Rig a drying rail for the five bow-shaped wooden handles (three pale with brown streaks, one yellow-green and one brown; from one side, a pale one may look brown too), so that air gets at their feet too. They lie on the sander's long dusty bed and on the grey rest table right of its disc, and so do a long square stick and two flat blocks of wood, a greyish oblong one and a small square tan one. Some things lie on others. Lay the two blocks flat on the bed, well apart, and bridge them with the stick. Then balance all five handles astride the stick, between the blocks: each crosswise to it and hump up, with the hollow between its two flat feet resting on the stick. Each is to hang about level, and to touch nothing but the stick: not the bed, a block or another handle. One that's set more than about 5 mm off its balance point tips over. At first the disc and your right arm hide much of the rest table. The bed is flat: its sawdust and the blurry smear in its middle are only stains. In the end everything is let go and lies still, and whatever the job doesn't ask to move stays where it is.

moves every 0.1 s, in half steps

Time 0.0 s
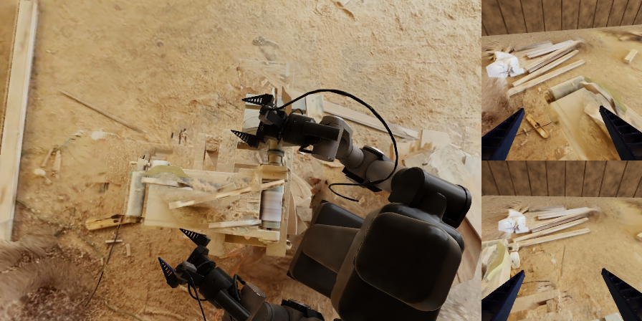C581 R497746326409526531531497595104e606768289 L449750227421529555556496583103e544770165

L505500511499500492500
L510498524499500483500
L523492555499500468500e427462528
L532494576497500451500e402438546
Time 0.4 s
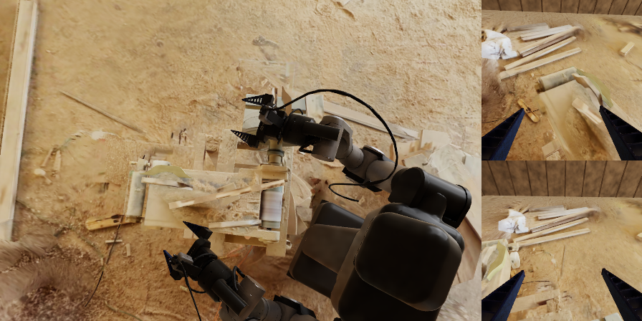C581 R497746326409526531531497595104e606768289 L453751234429545554553485583103e535765170

L544492590488500451500
L556498596484498451500
L573512597474494459500e433408572
L582524587465490467500e401366513
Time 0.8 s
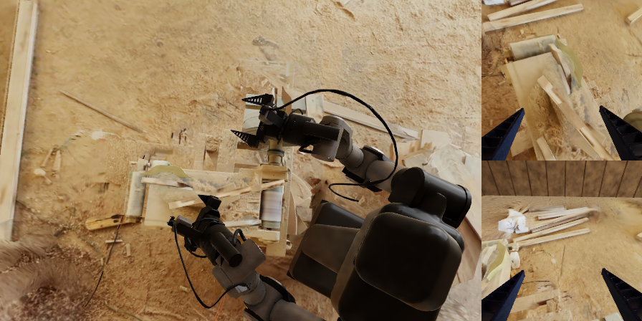C581 R497746326409526531531497595104e606768289 L467753254448574543543479588103e519746186

L582538565463478474500
L574546543462464477500e447344544
L571550531468450476500e488376574
L555542518480442483500
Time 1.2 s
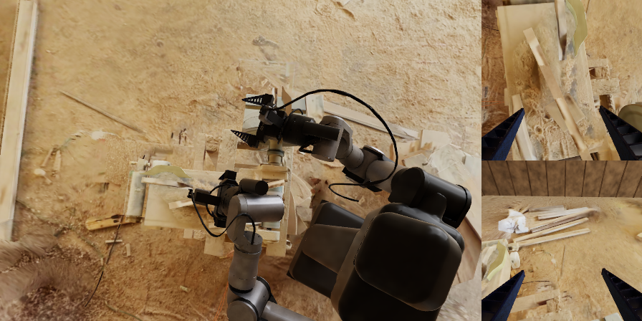C581 R497746326409526531531497595104e606768289 L484762264457590511511493599103e509720194

L551542513486446482500
L548540512489450483500
L531526507491464489500
L519514503493478494500
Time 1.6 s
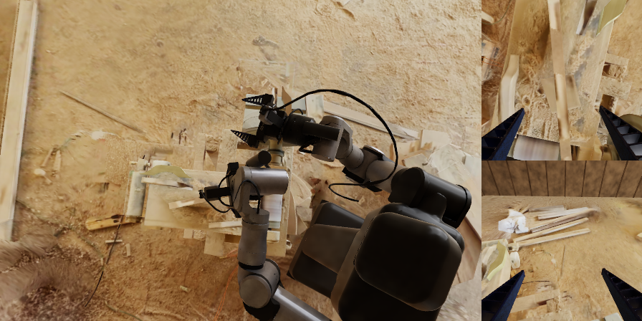C581 R497746326409526531531497595104e606768289 L493769266467594493480500598103e515714206

L506506500497488497500e506482510
Le498486501
L495496498
hold
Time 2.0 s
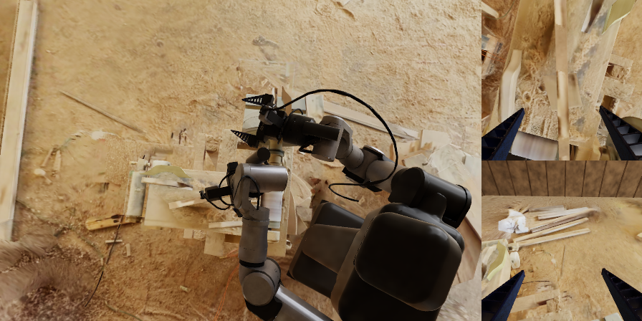C581 R497746326409526531531497595104e606768289 L493770266468594491477502597103e516712208

hold
L496510502501500502460
L494520500501500502460
L491538499500502500460
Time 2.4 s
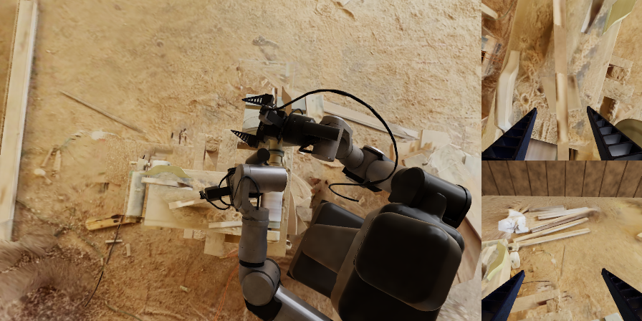C581 R497746326409526531531497595104e606768289 L492773266467594491477501597063e516713207

L488550498500502500472e494502492
L490552496500500500485e494498492
L482542494
L490530498
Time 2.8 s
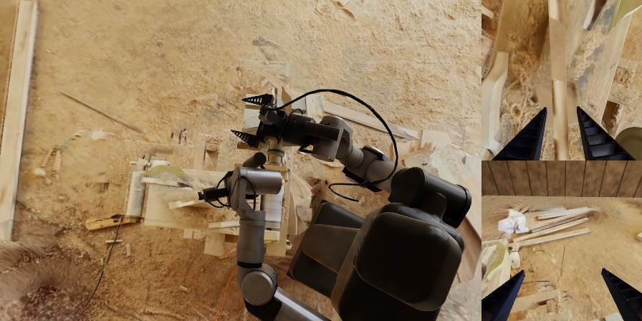C581 R497746326409526531531497595104e606768289 L490782266467594492478500597042e515715206

L494520496
L497510499
L500506500e499488503
Le499488503
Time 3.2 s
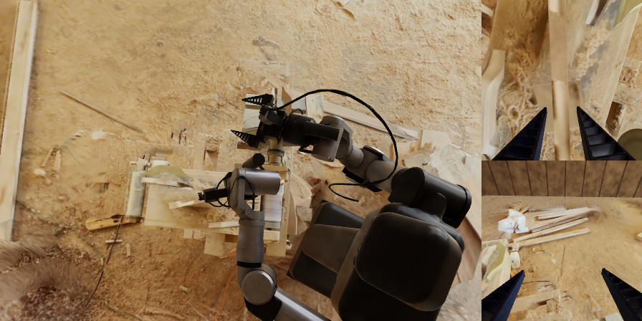C581 R497746326409526531531497595104e606768289 L490784266467594492478501597042e515715206

L493496499
hold
hold
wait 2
L500500500500500500460
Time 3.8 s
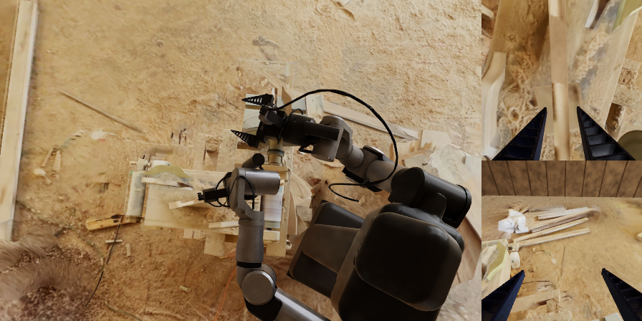C581 R497746326409526531531497595104e606768289 L490784266467594492478501597042e515714206

L500500500500500500460
L500500500500500500473
L500500500500500500480
L500500500500500500480
L500500500500500500480
L500498500
L500496500
L500482500
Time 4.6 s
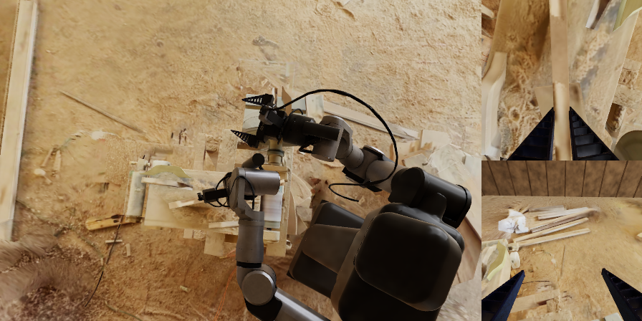C581 R497746326409526531531497595104e606768289 L490784265467594491477501597020e515714206

L501468502
L496454491e488458488
L493448477e478450474
L476452447499504503490
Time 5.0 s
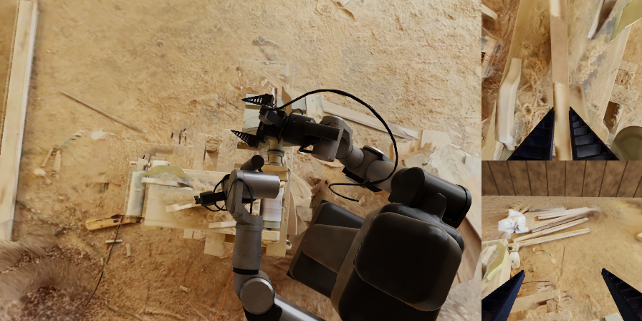C581 R497746326409526531531497595104e606768289 L488774261467594491478501597020e511707200

L476466423500508500490
L472480397500508500490
L472486386500508500490
L470488376500508500490e472470371
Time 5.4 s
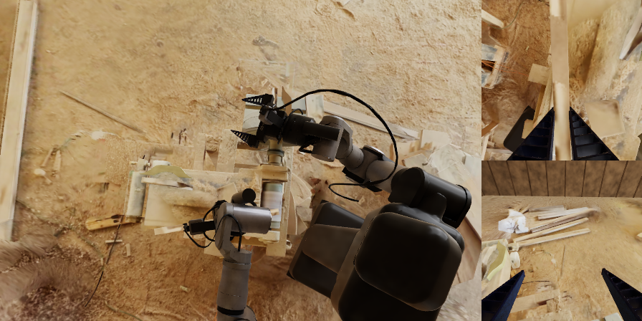C581 R497746326409526531531497595104e606768289 L482770242467594493482501598020e503704182

L469488374500510500490e485466367
L471490391498508501490
L477494410499506498490
L486494441
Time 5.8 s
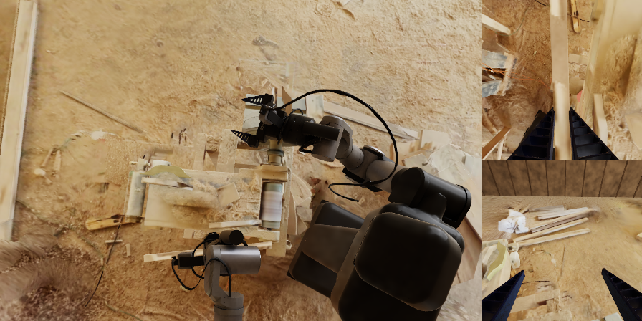C581 R497746326409526531531497595104e606768289 L476768219467594494487502599020e502699157

L491496463500502500490
L499498487
L499500498
hold
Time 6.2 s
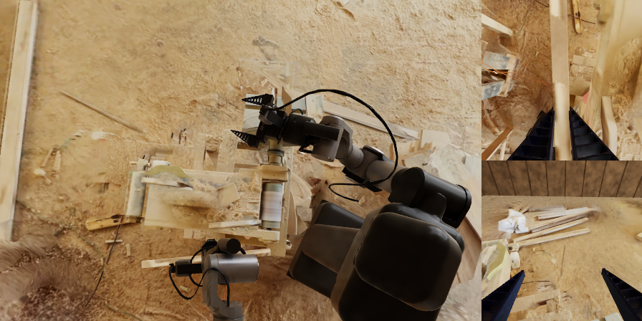C581 R497746326409526531531497595104e606768289 L475767214467594494488502599020e502698152

hold
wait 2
R494494490501496502500e498498505
R474478459503486503500e493490518
R449460415507474506500e486478539
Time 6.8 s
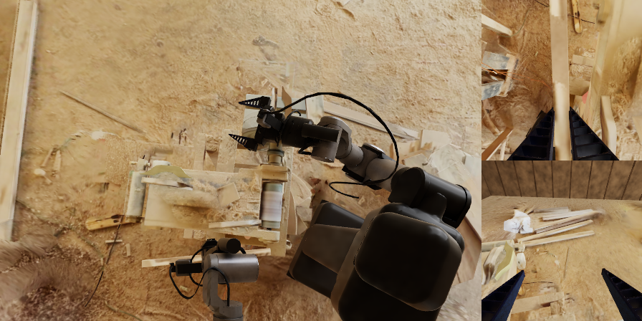C581 R495744322407525527527497596104e605767290 L475767214467594494488502599020e502698153

R437454375509462507500e479468554
R441464345510452502500e477456564
R455484332509448496500e476444571
R475514333511450489500e476432573
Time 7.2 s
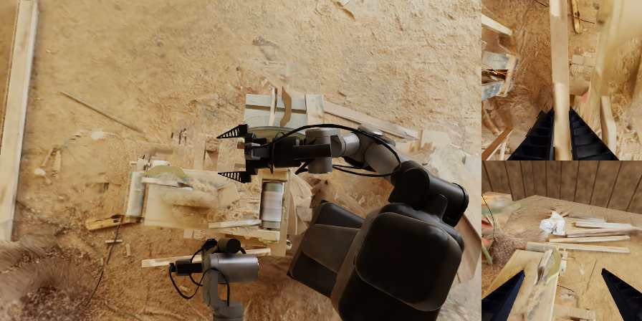C581 R482737287403523492490491599104e600756305 L475767214467594494488502599020e502698153

R499548348511454480500e481422573
R522576378510460472500e486416569
R538596421508470466500e491412562
R547604463507482465500e499412555
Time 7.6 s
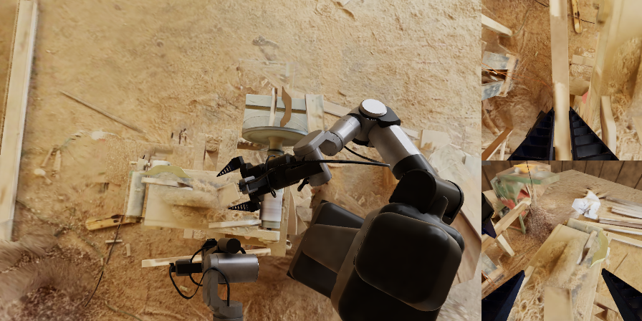C581 R487751265414541471464491593104e598741318 L475767214467594494488502599020e502698153

R553602497506492463500e504416546
R553590519505498465500e508426536
R544570533504504472500e511438526
R535550533502506480500e510454518
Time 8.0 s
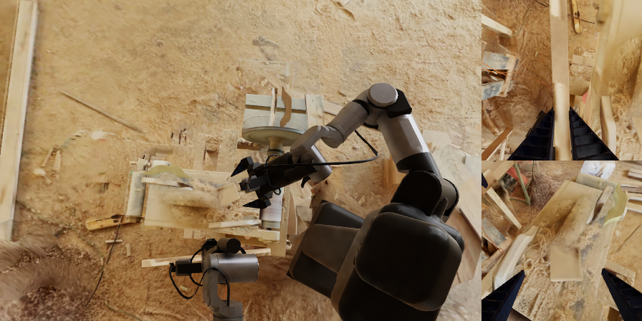C581 R498771268428563471461499592104e600725326 L475767214467594494488502599020e502698153

R520528522502504488500e506474510
R508510510e503490503
hold
hold
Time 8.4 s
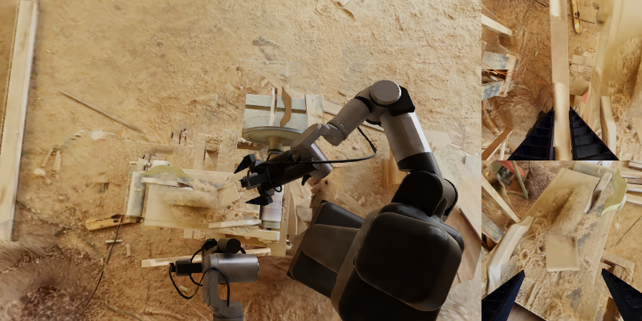C581 R500773270430565472462499593104e601722327 L475767214467594494488502599020e502698153

hold
hold
R494514496499500498483
R486526493499498498483
R475544491500498500492
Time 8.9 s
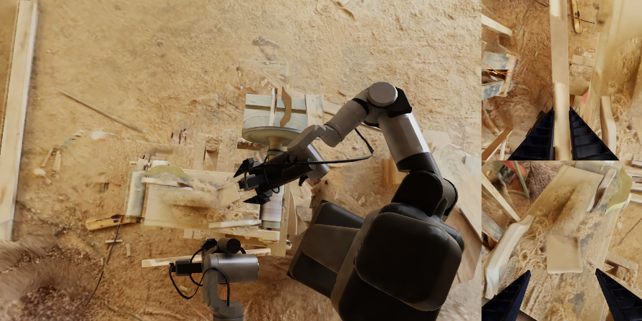C581 R499776269430566471462500592088e599723327 L475767214467594494488502599020e502698153

R466556491
R471558488
R475548491
R482532494
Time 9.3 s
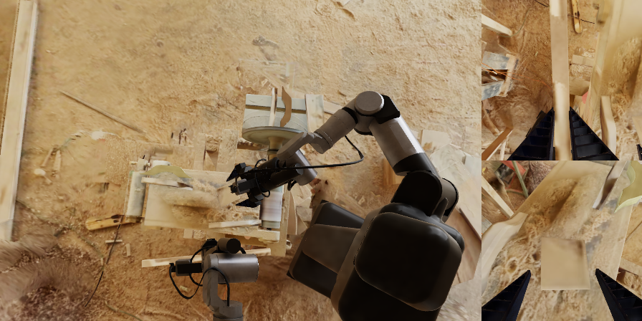C581 R492787267430565471462500592088e594730322 L475767214467594494488502599020e502698153

R490518498
R496508500
R498504501
hold
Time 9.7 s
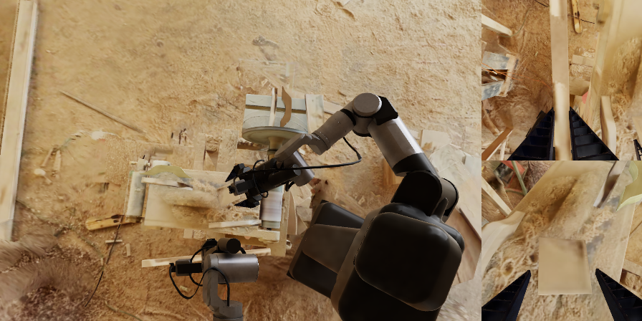C581 R491789267430566471462500592088e594732321 L475767214467594494488502599020e502698153

hold
hold
R499500498500498500460
R500500500500498500460
R500500500500500500460
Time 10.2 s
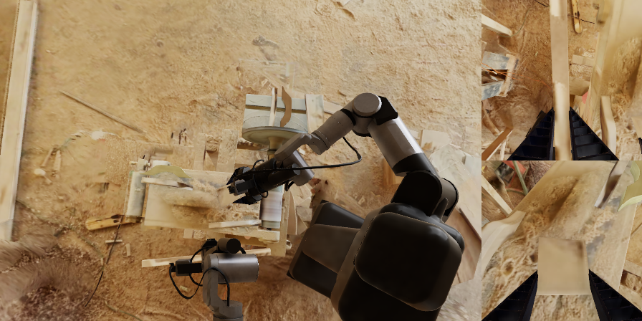C581 R491789266431566471461500592063e594731321 L475767214467594494488502599020e502698153

R500500500500500500460
R500500500500500500460
R500500500500500500460
R500498500
hold
R497486499
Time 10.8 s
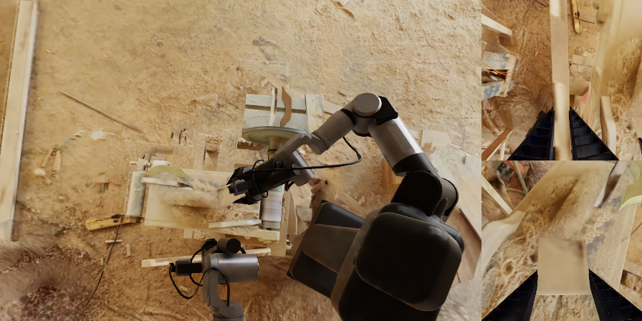C581 R491789266431566471461500592064e593731321 L475767214467594494488502599020e502698153

R496474500
R469462493499504503490
R444456486499508503490
R411466474499514503490
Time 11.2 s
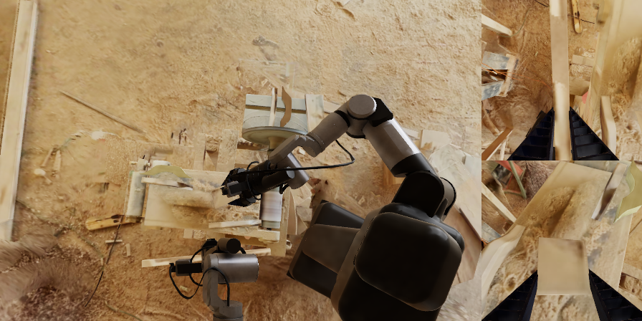C581 R484784264430567474465501594064e586730317 L475767214467594494488502599020e502698153

R385478470499518503490
R375486466501518502490
R373492471501520502490
R385500475501518502490
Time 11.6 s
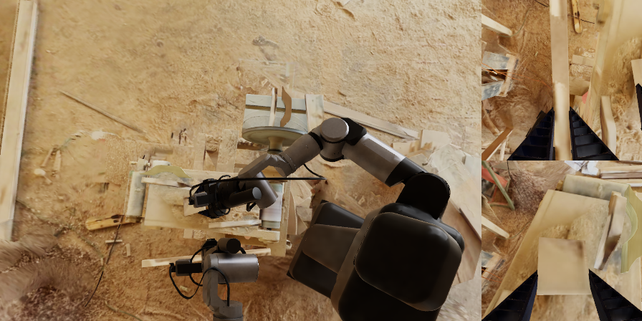C581 R460783257427566483478501598064e567730300 L475767214467594494488502599020e502698153

R397506478501516502490
R428516489501512502490
R452522494501508502490
R477522503
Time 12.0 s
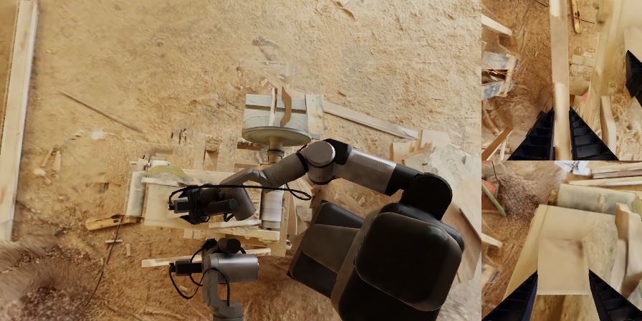C581 R447788254426567488485501599064e558729284 L475767214467594494488502599020e502698153

R491512499
R496504502
hold
hold
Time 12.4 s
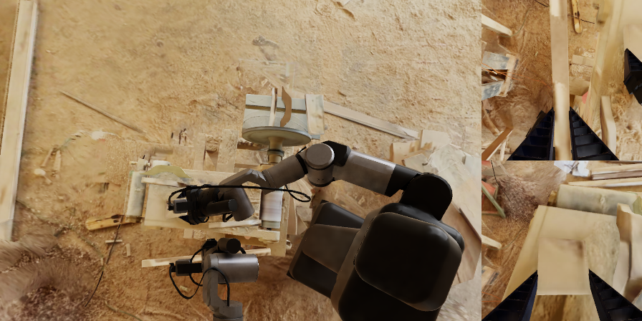C581 R446789254426566489485501599064e558729283 L475767214467594494488502599020e502698153

hold
R500502500500500500516
R500502500500500500516
R500502500500500500513
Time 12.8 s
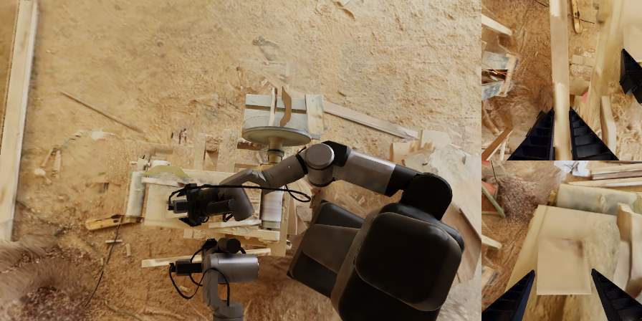C581 R446789254426566489485501599078e558730283 L475767214467594494488502599020e502698153

hold
hold
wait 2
R504492500
R509486501
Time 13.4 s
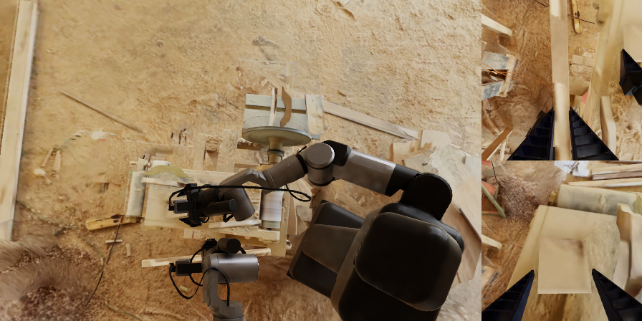C581 R446788254426566489485501599078e559729284 L475767214467594494488502599020e502698153

R520472507500502500500
R530460509497504499500
R543454525491512495500
R557452543486520493500
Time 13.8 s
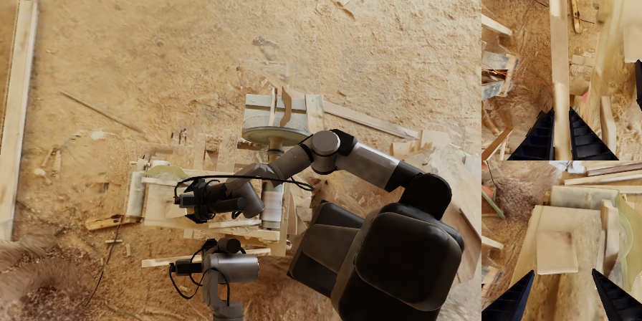C581 R453782257427567491491504600078e561728292 L475767214467594494488502599020e502698153

R569460566479530487500
R578470578473538483500
R582472591473544483500
R586474596471546482500e552482567
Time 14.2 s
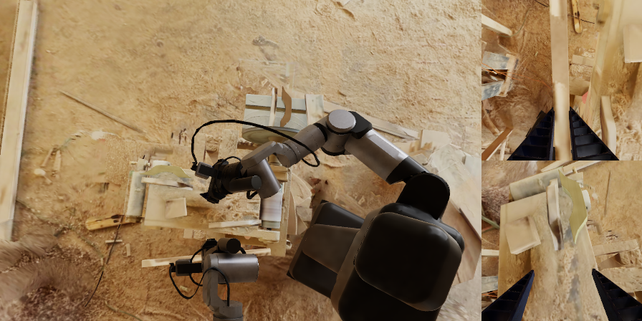C581 R469776274434575498520520596078e570727306 L475767214467594494488502599020e502698153

R589470593475548487500e560482566
R593466591482548493500
R599462576490546502500
R602456572499546507500
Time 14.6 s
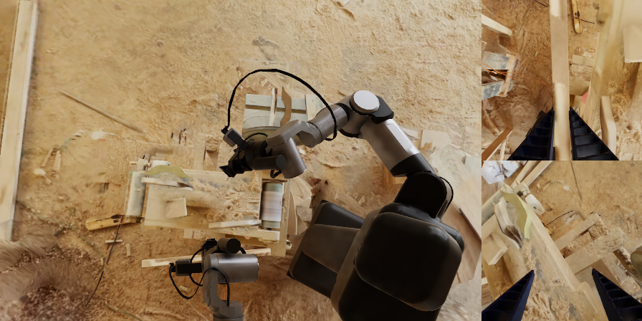C581 R492768296439578513558532575078e586723321 L475767214467594494488502599020e502698153

R604456561501542508500
R603456563503544512500
R604456562505544511500
R607454564504544509500
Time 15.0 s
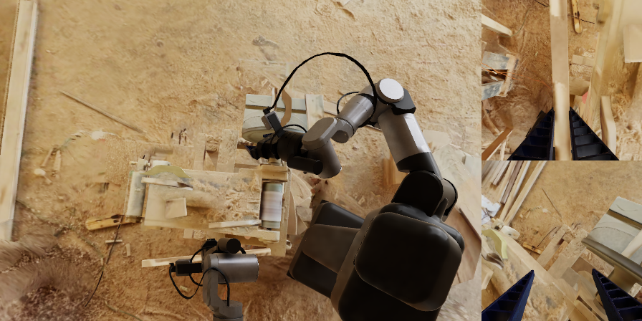C581 R512760308442574533576536554078e599720327 L475767214467594494488502599020e502698153

R603468565500542506500e572442526
R604486562497538499500e579432523
R600518558490528487500
R596542553483522479500
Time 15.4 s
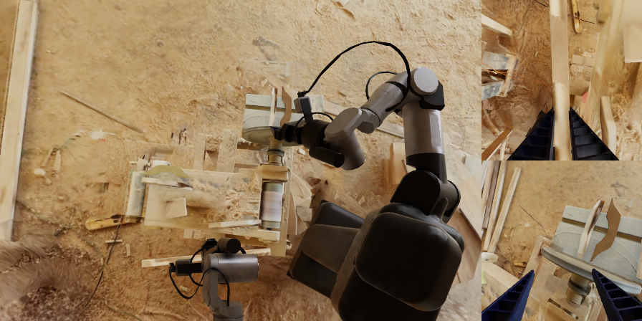C581 R537760323457579544590534528078e617708332 L475767214467594494488502599020e502698153

R597562555478520473500
R595572556474518470500e573452493
R598576557472518469500e559456490
R601576560473518468500
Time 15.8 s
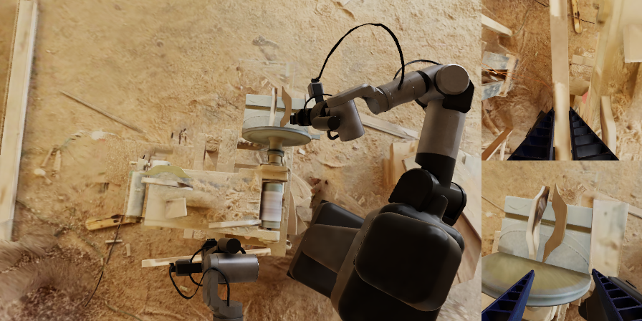C581 R555773332478592532597519514078e631700331 L475767214467594494488502599020e502698153

R587566552477518471500
R577558544479516476500
R553540528485510485500
R535524520491506489500
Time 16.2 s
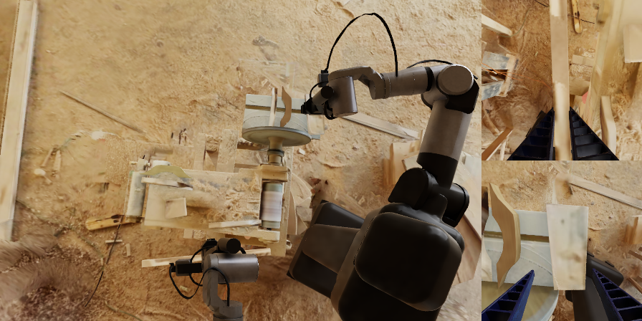C581 R571786341498598518600502502078e634700331 L475767214467594494488502599020e502698153

R515512509495504493500
R505504502
hold
hold
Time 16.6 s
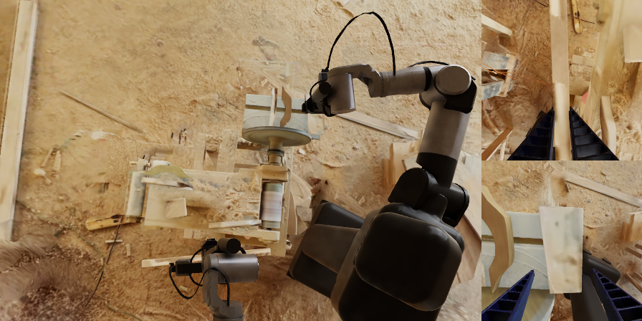C581 R572787341500599517600500501078e634701331 L475767214467594494488502599020e502698153

hold
R501504502500498500509
R503508503501494502509
R504520505501494502505
R505528507502494499500
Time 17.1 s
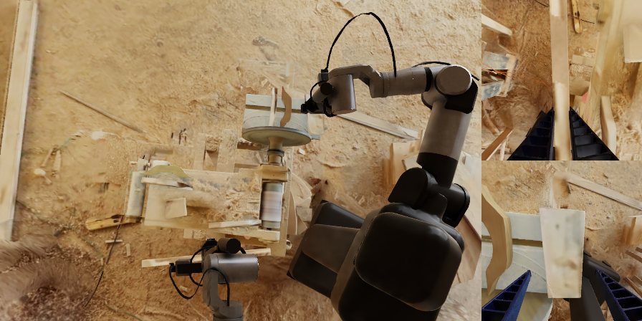C581 R573789342499598518600501505087e635702331 L475767214467594494488502599020e502698153

R504540505
R502544506
R503540503
R502532504
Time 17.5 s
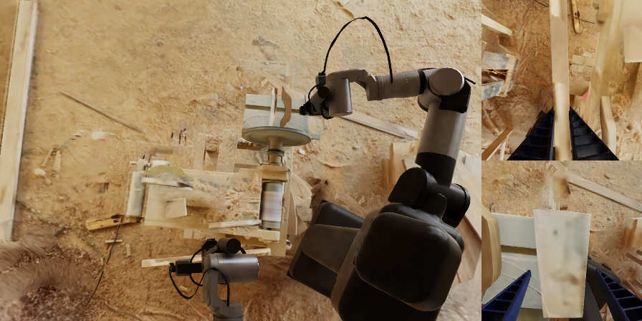C581 R573798343499598518600500505087e634706331 L475767214467594494488502599020e502698153

R501522502
R501514502
R501506502
hold
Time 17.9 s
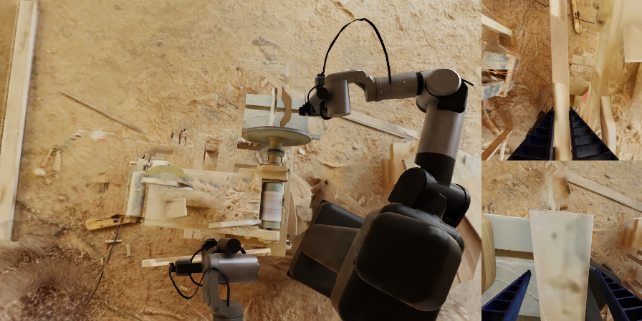C581 R573800343499598518600500505087e634708331 L475767214467594494488502599020e502698153

hold
hold
R500500500500498500460
R500500500500498500460
R500500500500500500460
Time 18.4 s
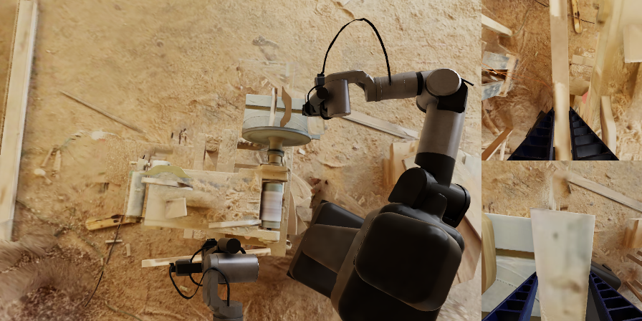C581 R573800343498598518600500506064e634708331 L475767214467594494488502599020e502698153

R502500499500500500460
R502500499500500500460
R502500499500500500460
R500498500
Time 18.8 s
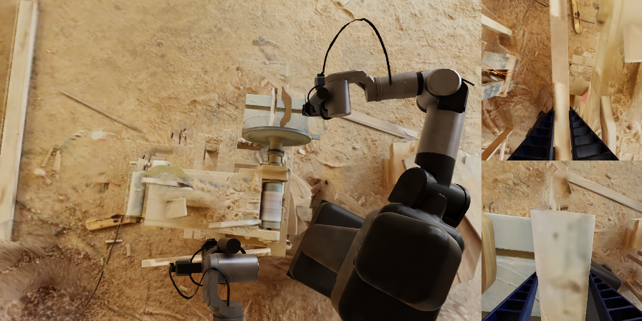C581 R573800343498598518600501506064e634707331 L475767214467594494488502599020e502698153

R500496500
R502480499
R501464502
R493438499501496497490
R492422490500490496490
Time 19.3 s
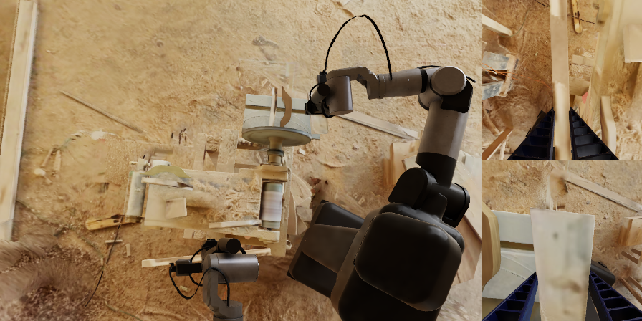C581 R574792342501599516600498508064e633704331 L475767214467594494488502599020e502698153

R485406474499478492490
R486396461498470486490
R476386443495462483490
R475380437496456480490
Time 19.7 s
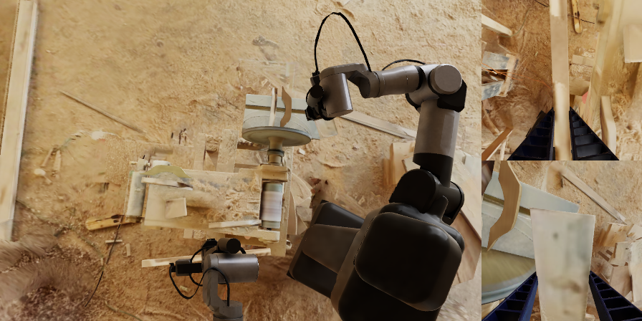C581 R573773334510598514595487528064e627702332 L475767214467594494488502599020e502698153

R463394433495458483490e415456499
R457410434495462483490e414410486
R436440436496470486490
R413466432497476493490
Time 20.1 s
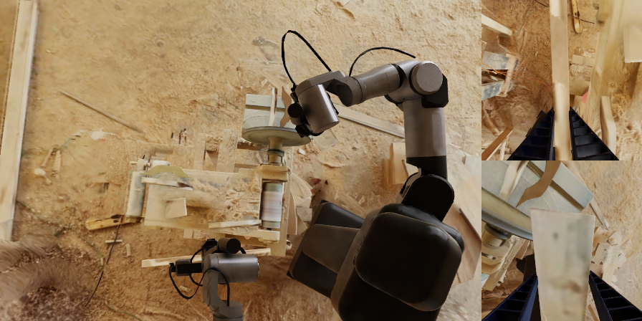C581 R561756317518597513580478555064e605692329 L475767214467594494488502599020e502698153

R401496429497484497490
R393512430495490498490
R389518427495490498490e388494439
R388516430496490500490e395488427
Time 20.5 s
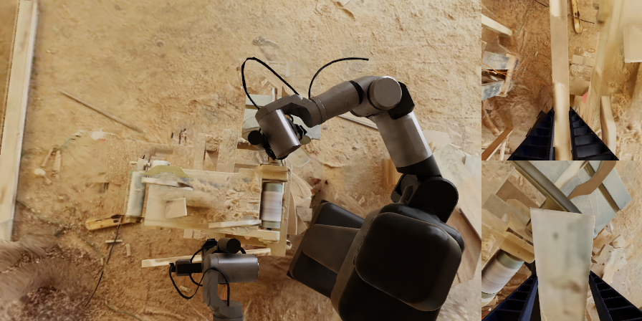C581 R538759302519598511574478564064e581692318 L475767214467594494488502599020e502698153

R399524430498500505490
R408534426499512509490
R425550421504528514490
R439562417509540520490e466504460
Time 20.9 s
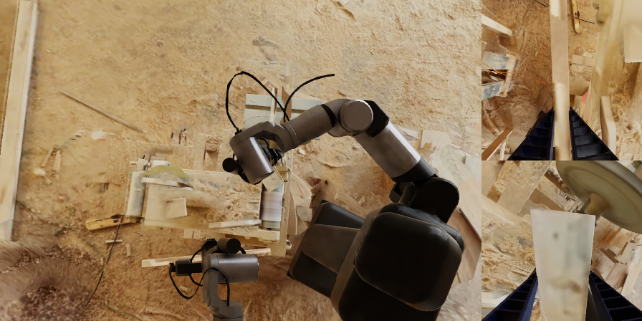C581 R521766287513599510582484555064e567695307 L475767214467594494488502599020e502698153

R454576417510546524490e473504468
R459578418513550525490
R471572432510538520490
R479564446506528515490
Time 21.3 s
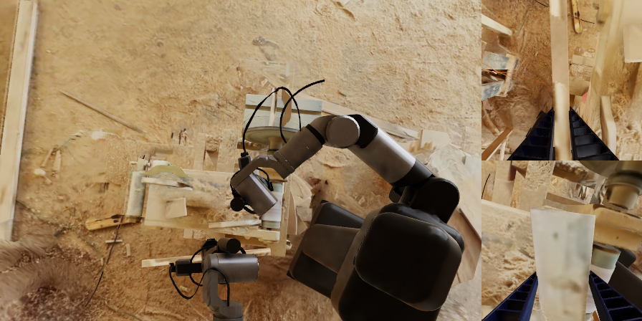C581 R512784269499599516598498519064e561698299 L475767214467594494488502599020e502698153

R488542472504516509490
R496524486502504504490
R497510497
hold
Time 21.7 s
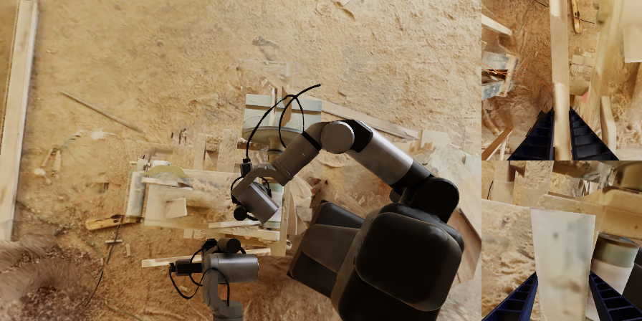C581 R511789267497598517599500515064e560701297 L475767214467594494488502599020e502698153

hold
hold
R497498499500502500514
R497498499500502500513
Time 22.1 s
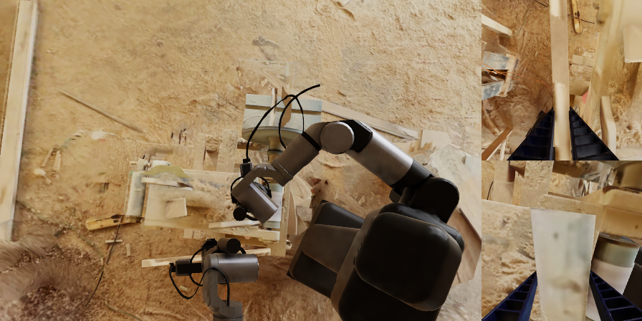C581 R511789266498598517599500514065e560701297 L475767214467594494488502599020e502698153

R500498500500500500510
hold
R500498500
hold
R499492503
R499486507
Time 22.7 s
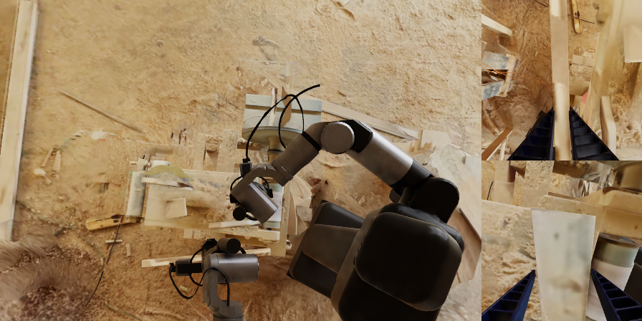C581 R510788267498598517599500514075e560700297 L475767214467594494488502599020e502698153

R499468522
R499456535502504499500
R506446556506510500500 L500500506
R513442573508514499500 L502502514e500488511
